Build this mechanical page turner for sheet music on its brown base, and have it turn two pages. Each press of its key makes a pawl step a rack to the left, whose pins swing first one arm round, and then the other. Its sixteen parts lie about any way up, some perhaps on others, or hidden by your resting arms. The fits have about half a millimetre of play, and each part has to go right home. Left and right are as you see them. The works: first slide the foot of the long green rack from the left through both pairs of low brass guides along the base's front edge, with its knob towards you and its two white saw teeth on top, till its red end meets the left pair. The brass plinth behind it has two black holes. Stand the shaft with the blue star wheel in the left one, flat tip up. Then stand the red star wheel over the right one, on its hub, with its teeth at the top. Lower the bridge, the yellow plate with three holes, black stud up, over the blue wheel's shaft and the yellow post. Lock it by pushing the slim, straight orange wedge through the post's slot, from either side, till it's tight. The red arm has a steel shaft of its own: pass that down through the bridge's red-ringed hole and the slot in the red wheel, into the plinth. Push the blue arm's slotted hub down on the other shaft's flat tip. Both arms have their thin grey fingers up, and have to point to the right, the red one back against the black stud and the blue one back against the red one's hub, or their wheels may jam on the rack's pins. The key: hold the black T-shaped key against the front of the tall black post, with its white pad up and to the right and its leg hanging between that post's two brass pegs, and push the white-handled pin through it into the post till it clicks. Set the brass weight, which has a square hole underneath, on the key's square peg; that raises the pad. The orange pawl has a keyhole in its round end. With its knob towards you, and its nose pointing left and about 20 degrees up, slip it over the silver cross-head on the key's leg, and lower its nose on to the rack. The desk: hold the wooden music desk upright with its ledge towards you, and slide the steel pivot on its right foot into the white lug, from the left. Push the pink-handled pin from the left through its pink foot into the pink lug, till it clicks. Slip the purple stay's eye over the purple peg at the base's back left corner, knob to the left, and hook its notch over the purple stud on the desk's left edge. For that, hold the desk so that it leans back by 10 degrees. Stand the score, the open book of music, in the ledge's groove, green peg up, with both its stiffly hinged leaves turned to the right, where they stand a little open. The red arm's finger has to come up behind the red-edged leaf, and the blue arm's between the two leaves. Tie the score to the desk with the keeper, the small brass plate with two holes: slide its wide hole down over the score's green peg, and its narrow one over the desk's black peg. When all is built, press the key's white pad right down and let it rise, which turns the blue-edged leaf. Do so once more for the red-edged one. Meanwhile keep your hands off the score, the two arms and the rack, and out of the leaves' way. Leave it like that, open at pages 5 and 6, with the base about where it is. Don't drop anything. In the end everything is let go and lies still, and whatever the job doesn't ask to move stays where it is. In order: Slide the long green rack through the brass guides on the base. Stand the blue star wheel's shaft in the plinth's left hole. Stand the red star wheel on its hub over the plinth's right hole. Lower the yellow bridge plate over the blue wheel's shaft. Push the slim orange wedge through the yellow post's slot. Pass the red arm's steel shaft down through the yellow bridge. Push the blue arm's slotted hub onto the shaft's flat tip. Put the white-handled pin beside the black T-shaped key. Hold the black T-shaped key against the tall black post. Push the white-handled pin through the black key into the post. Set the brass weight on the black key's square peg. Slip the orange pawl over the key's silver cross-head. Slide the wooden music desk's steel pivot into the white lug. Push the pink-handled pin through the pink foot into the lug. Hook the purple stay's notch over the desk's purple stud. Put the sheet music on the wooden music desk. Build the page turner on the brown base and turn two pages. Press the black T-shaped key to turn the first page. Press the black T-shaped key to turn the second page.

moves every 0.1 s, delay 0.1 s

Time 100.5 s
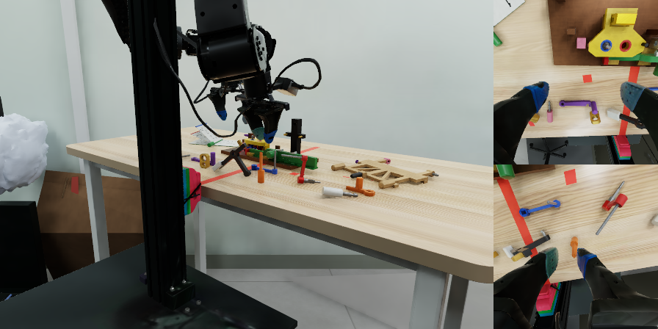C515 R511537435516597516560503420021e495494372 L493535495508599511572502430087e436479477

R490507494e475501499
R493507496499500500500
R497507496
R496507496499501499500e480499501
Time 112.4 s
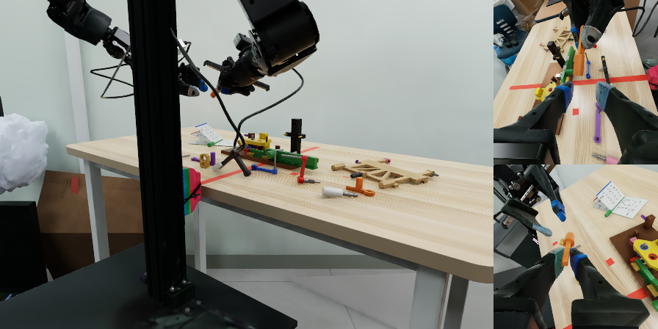C515 R484510466445536575583533545004e514488372 L475512473583536457446529421028e393462474

hold
L506499499502502499500
L512499498504504499500
L514499496505505499500
L509500497503503500500
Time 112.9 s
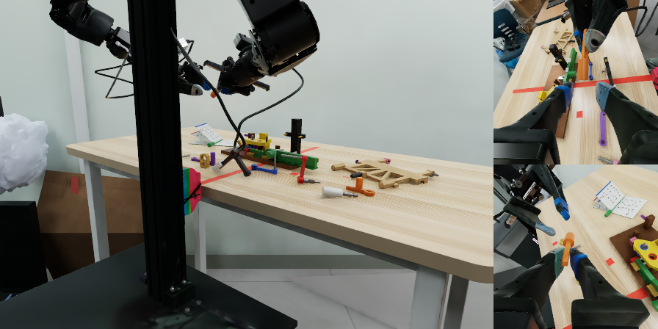C515 R484510466445536575583533545004e514488372 L478511473582537456444534424028e395463474

L506502496
L506504495e505499505
L507503495e505499505
L506503495
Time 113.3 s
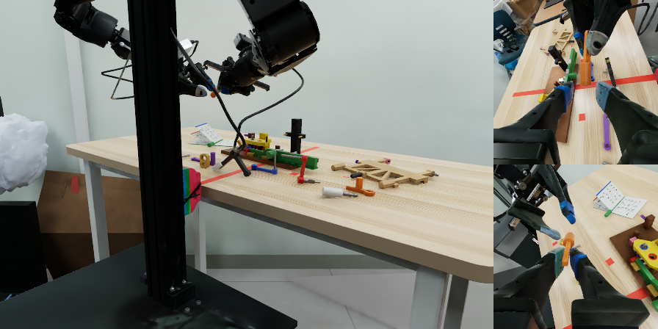C515 R484510466445536575583533545004e514488372 L480513472581538456443534425028e396464475

L507503495
L506504494
L504502496499500500473
L502501497499500500473
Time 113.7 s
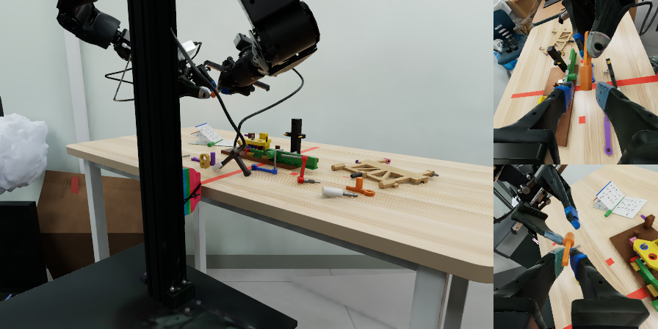C515 R484510466445536575583533544004e514488372 L482513471581538456443534425021e397465476

L501501498500500500487
L501501498500500500488
L501501498500500500488
L501501499500500500488
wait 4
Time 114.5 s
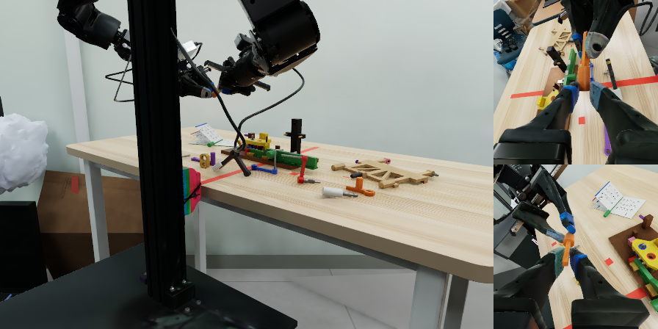C515 R484510466446536576583533544004e514488372 L482514471581538456443534425013e398465476

R499500500500499500514
R499500500500499500507
hold
hold
hold
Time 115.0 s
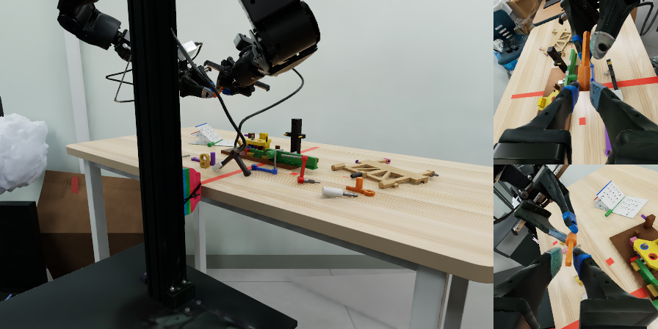C515 R484510466445536575583533545011e514488372 L483513471582538456444534425013e398465476

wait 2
R504500494
R507501488
R510503481
R512502477
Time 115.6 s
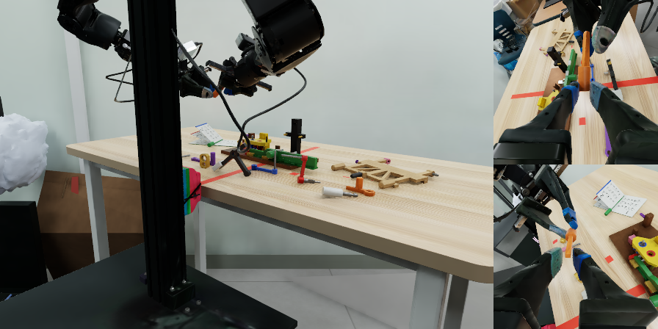C515 R485511463444536575583533545011e515487370 L483513471582538456444534425013e398465476

R515513490497508496540e505490487 L502506512506498501490
R518524504494515493540e498500496 L503513525513496502490
R516529510494513494540 L506517532514495503490e510501507
R516530513496510496540 L508517532513496502490e513503508
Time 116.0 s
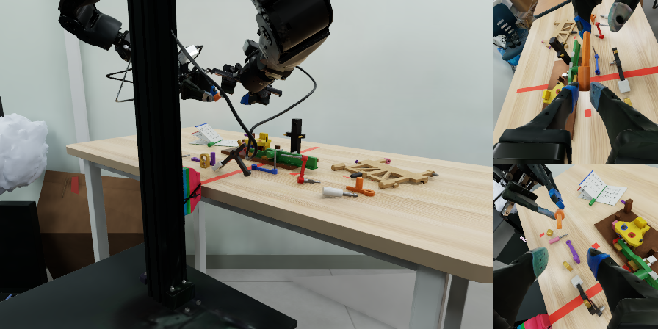C515 R492516461457543579590529533051e516484366 L483517477582543462445540427013e399466476

R517532514496509496537 L509519531512497502490
R512520510497506497521 L506512520507497502490
R511517509498506498506 L506512521507497501490
R513521511498507497500 L507516527510497501490
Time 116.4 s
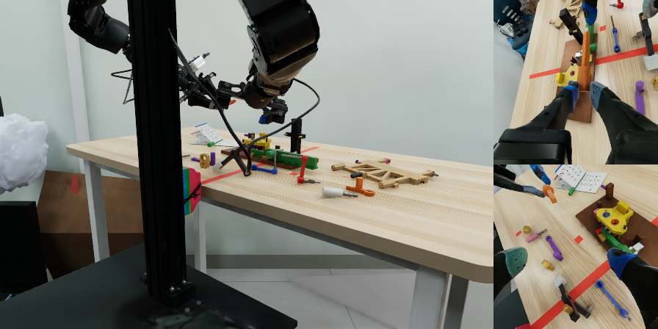C515 R498527465468549581594526521094e513488371 L486523488582551474447550431013e404468478

R515526512497508496500 L508520532511496502490
R509516508498505498500 L506512520507498501490
R506511506498504499500 L508512519507498501490
R507511506499504498500 L511516525509497501490
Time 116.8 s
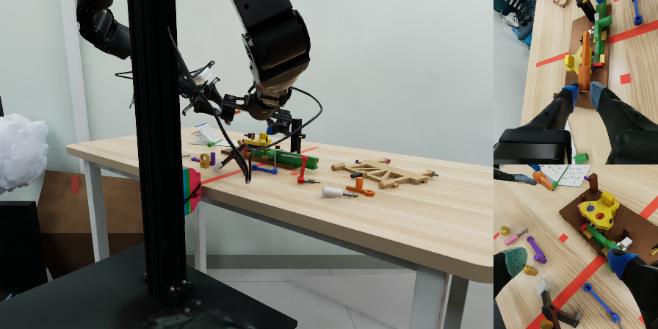C515 R502534469476552582596524513094e511490374 L489529497582555482449556435013e409471479

R507512507499504498500 L513520529510496502490
R505508504499503499500 L508513519507498501490
R502503502 L509511514506498501490
L512512515507498501490
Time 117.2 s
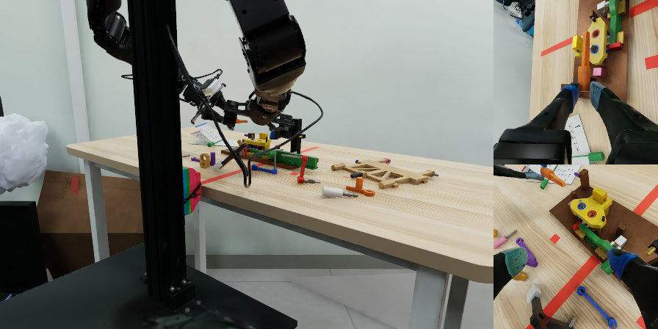C515 R504538470480554582597522509094e510491377 L493536506581558493450563441013e418475480

L514512514507498501490
L510510513506498501490
L506508510505498502490
L506506507505499502490
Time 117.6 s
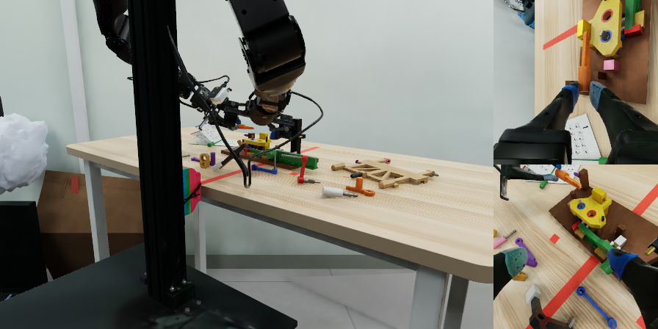C515 R504538471481554582597522509094e510491377 L497540510581559499451567444013e424477479

L506505506505499501490
L506504505504499500490
L505504505504499501490
L505504505505499501490
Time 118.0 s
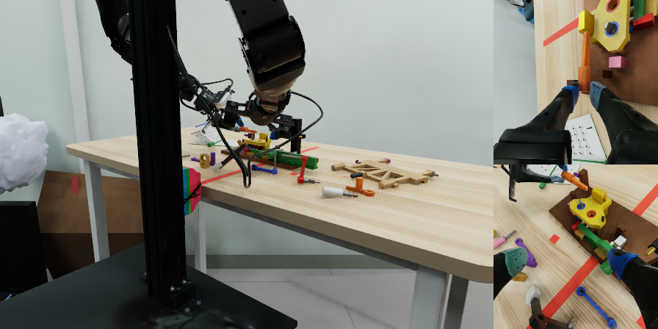C515 R504538471481554582597522508094e510491377 L499542512580560503451569447013e427478479

L506504504505499501490
L504503503503499501490
L502501502
L501500502
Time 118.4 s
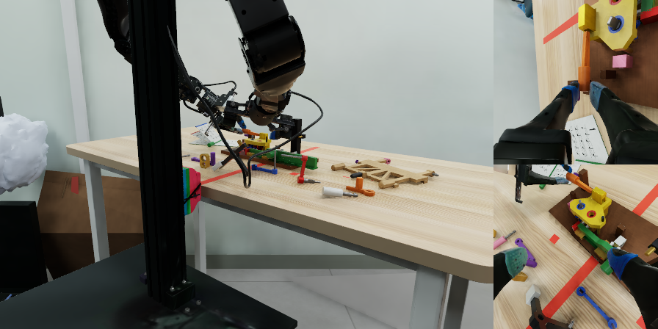C515 R504538471481554582597522508094e510491377 L501543513580560507451571449013e429478478

L501499502
hold
hold
hold
hold
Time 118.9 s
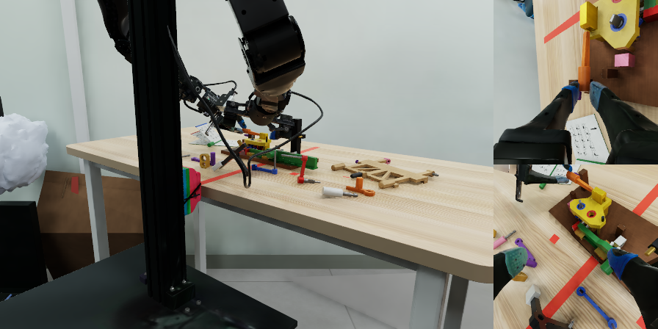C515 R504538471481554582597522508094e510491377 L501543513579560507451571450013e429478478

hold
L500503499500501499490
L500506497
L499506497499501499490
L499504497
L499503498
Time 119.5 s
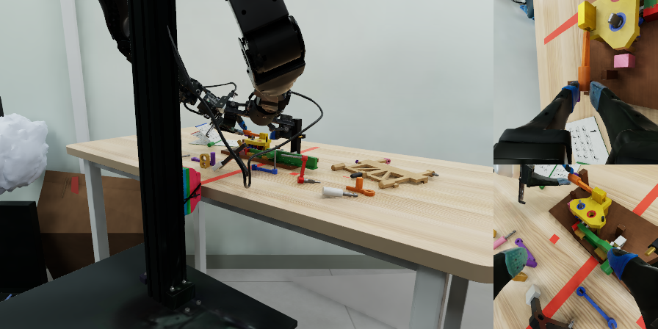C515 R504538471481554582597522508094e510491377 L501545513580559507451572451013e431479478

L499501498
L500501498
L499501498
L499501498
hold
L501500498
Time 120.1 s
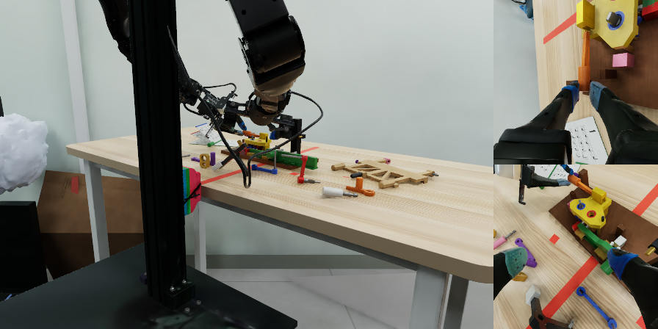C515 R504538471481554582597522508094e510491377 L501545513580559507451572450013e431479478

L503500496
L503500496
L503501495
L503501495
L504501495
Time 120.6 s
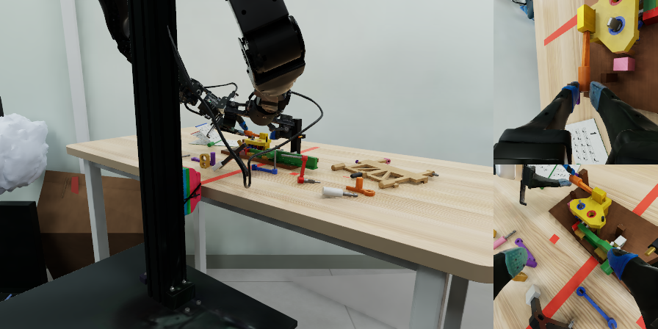C515 R504538471481554582597522508094e510491377 L502544513580559507451572451013e431479478

L505500494
L507500493
L507499491
L508499490
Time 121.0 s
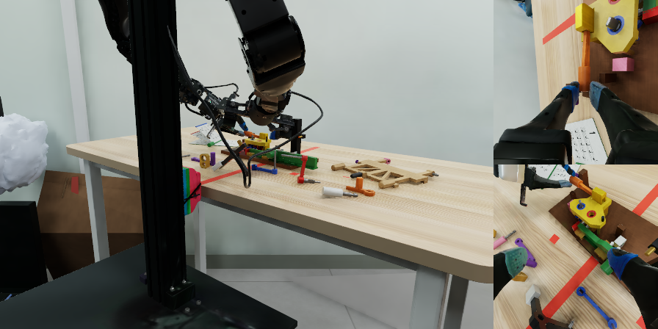C515 R504538471481554582597522508094e510491377 L502545513579560509451572451013e431479478

L509498488498503498490
L510498486498503498490
L511497485498503498490
L507499489
